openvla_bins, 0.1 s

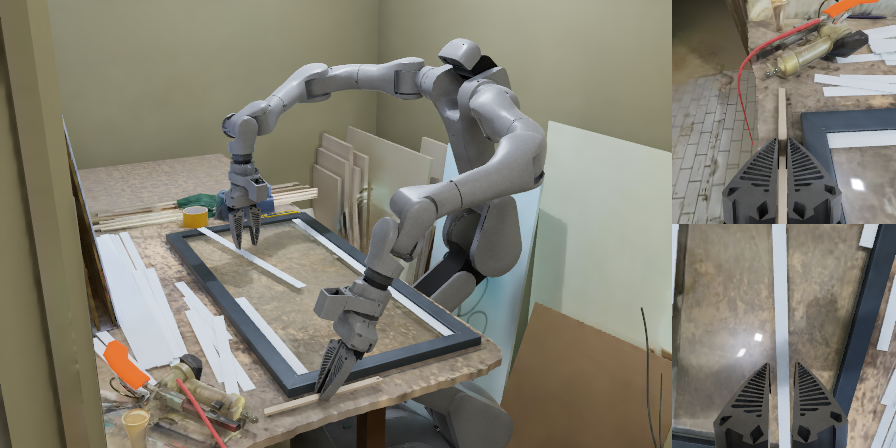R -258 52 2061, 0 94 34, -77 22 -60, 44. L -25 330 1409, -41 90 13, -41 -31 86, 13. Camera 816, 0 -94 -34

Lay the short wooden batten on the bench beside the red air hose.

128 128 127 128 128 128 92 128 128 128 128 128 128 20
